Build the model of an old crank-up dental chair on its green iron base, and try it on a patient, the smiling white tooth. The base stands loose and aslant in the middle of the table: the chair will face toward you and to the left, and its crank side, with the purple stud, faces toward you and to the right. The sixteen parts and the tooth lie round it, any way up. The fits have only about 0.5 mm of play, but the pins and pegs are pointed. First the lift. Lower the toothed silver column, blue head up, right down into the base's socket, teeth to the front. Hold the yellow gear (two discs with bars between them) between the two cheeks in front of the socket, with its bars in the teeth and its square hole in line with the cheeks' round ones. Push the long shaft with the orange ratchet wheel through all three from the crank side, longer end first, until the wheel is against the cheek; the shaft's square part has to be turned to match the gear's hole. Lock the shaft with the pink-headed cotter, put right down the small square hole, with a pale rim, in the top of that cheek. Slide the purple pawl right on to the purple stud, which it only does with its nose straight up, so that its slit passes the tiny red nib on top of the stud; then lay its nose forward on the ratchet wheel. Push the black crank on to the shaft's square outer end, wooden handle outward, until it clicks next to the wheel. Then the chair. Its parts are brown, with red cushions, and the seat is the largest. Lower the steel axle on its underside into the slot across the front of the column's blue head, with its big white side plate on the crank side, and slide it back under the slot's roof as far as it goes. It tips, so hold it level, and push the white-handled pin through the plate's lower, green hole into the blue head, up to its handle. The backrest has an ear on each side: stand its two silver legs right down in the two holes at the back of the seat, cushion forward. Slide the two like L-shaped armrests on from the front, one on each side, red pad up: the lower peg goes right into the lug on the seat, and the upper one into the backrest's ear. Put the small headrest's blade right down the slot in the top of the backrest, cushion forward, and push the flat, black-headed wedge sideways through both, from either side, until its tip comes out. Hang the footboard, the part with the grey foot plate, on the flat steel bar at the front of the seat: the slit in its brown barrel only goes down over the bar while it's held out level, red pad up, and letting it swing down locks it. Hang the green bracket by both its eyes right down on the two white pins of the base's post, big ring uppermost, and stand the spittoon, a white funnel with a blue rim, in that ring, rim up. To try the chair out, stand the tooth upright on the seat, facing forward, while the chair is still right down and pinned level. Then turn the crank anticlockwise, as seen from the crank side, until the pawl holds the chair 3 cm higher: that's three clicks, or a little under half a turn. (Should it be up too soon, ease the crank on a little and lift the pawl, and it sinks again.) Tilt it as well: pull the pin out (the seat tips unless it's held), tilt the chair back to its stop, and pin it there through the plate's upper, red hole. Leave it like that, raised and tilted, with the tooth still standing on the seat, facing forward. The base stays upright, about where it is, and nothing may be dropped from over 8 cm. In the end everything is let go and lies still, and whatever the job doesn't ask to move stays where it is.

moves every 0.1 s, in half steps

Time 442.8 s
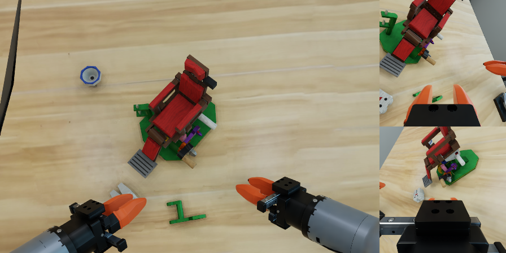C573 R522651269436565542423453457025 L478643261562556555424560526026

R491518491509484489500
R489520491509482489500
R485524488512478485500
R491520491508484487500
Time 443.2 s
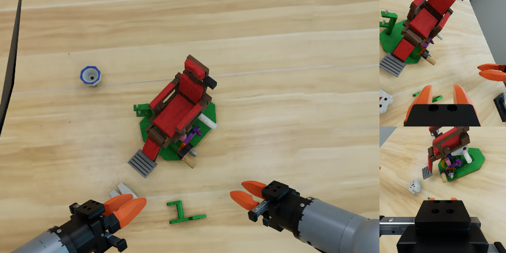C573 R520655267437567539426463443025 L478643261562556555424560526026

R489518491507482489500
R485520490512478485500
R489518493509484489500
R487518490507482489500
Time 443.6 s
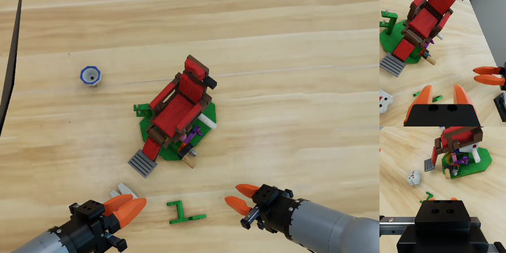C573 R518659266438570535432474431025 L478643261562556555424560526026

R487524488510476483500
R491516493508484487500
R489516491505482489500
R485522488508474485500
